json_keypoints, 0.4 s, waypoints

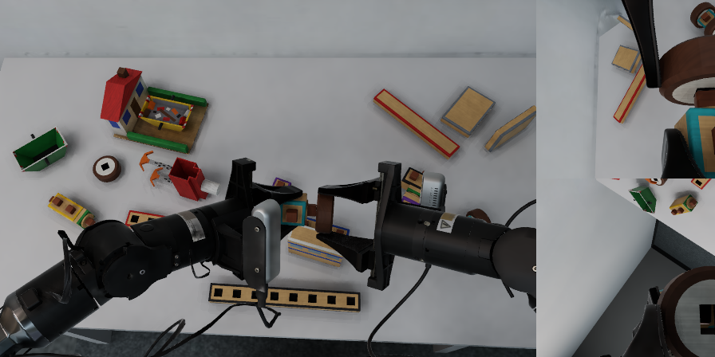R 204 -46 299, 37 83 -41, -80 6 -59, 51. L 215 1 291, 43 -76 -49, -71 6 -71, 31. Camera 1 -6 849, 41 6 -91, 1 -100 -6
{"right": {"points": [159.8, -146.2, 348.2, 232.4, -48.3, 320.1, 175.8, -43.8, 278.2]}, "left": {"points": [163.5, 91.7, 350.6, 196.8, 2.4, 273.4, 232.9, -0.7, 309.4]}}

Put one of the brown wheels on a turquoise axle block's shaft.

{"right": {"points": [159.6, -146.2, 348.2, 216.0, -47.3, 307.6, 192.9, -45.4, 290.4]}, "left": {"points": [158.6, 91.9, 349.2, 205.1, 0.9, 285.5, 218.7, -0.1, 300.1]}}
